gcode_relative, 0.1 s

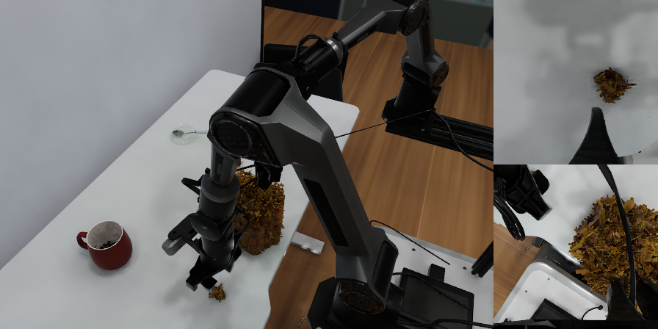R 241 122 204, 7 13 -99, 56 -83 -7, 18. L 260 296 72, 0 0 -100, -21 -98 0, 51. Camera 39 618 780, 31 -64 -71, -90 -43 0

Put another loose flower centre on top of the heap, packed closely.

T1 G91 G1 X0.4 Y2.8 Z-0.5 A0.0 B0.0 C0.0 S2.7
T2 G91 G1 X0.0 Y0.1 Z-0.9 A0.0 B0.0 C0.0 S51.9
